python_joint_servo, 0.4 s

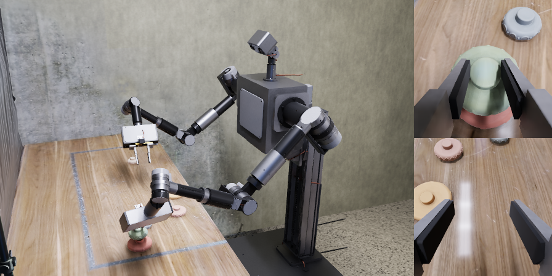R joints 148 -98 -89 -68 43 111 -60, 634 -45 144, 4 71 -70, 100 -5 1, 44. L joints -138 -85 83 -68 -45 108 70, 738 352 73, 13 -69 -71, -98 -19 0, 24. Torso joints 515. Base. Head 0 46. Camera 934 1595 849, -32 -88 -34, -94 34 0
right.servo_j([2.575, -1.703, -1.549, -1.189, 0.753, 1.933, -1.055])
right.gripper.move(0.044)
left.servo_j([-2.407, -1.488, 1.444, -1.190, -0.783, 1.881, 1.222])
left.gripper.move(0.024)
torso.move(0.515)
base.move(0.000, 0.000, 0.000)
head.move(0.000, 0.799)

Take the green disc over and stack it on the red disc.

right.gripper.move(0.042)
left.servo_j([-2.406, -1.483, 1.444, -1.181, -0.784, 1.877, 1.233])
left.gripper.move(0.000)
head.move(0.000, 0.798)
